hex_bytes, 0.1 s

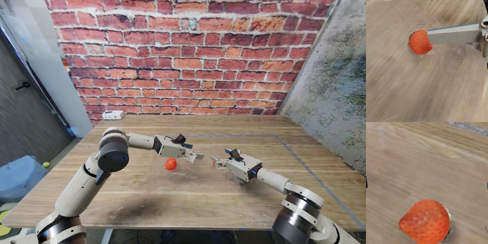R 164 450 393, -41 44 80, 88 -5 48, 76. L 58 392 355, 80 52 30, 47 -22 -86, 75. Base. Camera 538, 0 57 82, 100 0 0

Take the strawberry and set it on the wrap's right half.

done
